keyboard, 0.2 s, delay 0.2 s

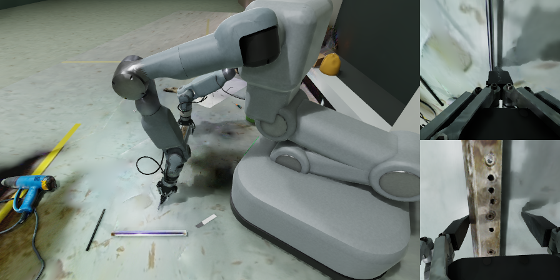R -160 858 1109, -7 100 5, 100 7 -5, 82. L -224 861 584, -33 93 -17, 94 31 -13, 0. Camera 877, 0 63 77, 100 0 0

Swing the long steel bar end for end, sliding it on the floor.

R> d3 s2 k1 e1 x3 L> a13 w2 e2
